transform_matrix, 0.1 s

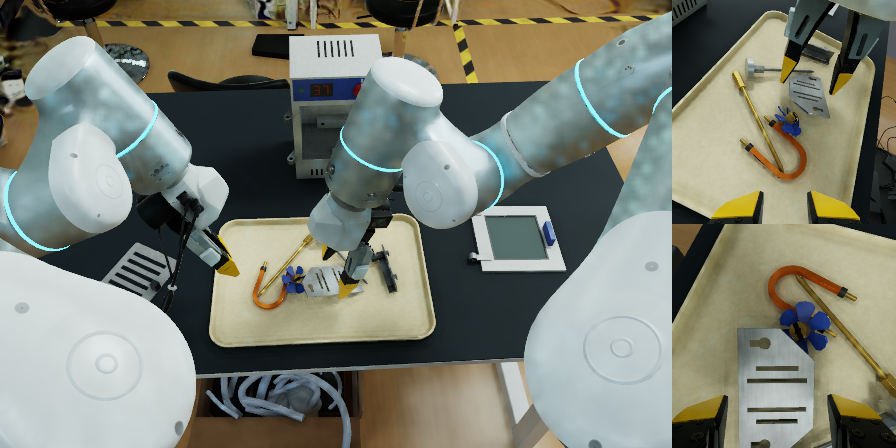R 612 5 36, -12 33 -94, 95 31 -1, 73. L 595 173 102, -2 -44 -90, -88 -41 23, 31. Camera 76 26 857, 62 -3 -79, -4 -100 1
right matrix: -0.283 0.952 -0.118 0.612 0.894 0.306 0.328 0.005 0.348 -0.013 -0.937 0.036; gripper: 0.073
left matrix: 0.465 -0.885 -0.023 0.595 -0.798 -0.408 -0.444 0.173 0.384 0.225 -0.896 0.102; gripper: 0.031

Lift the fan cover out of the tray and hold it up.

right matrix: -0.283 0.952 -0.119 0.611 0.893 0.307 0.329 0.008 0.350 -0.014 -0.937 0.033
left gripper: 0.030
